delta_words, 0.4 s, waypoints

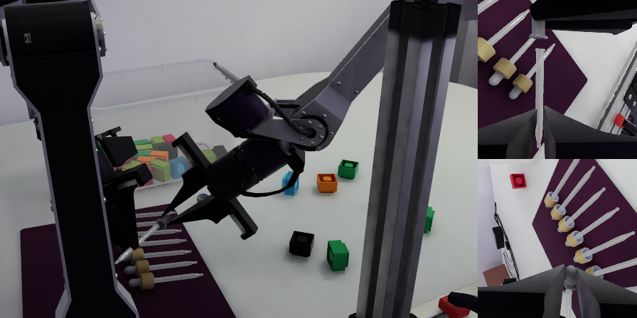R -94 438 679, -77 63 8, 59 75 -28, 10. L -142 433 606, 44 88 -21, 79 -48 -38, 5. Camera 518, 0 46 89, 100 0 0

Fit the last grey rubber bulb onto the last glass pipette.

R left 4 up 3 near 9 tipaway 0 close 10 L right 0 tipaway 0 close 5
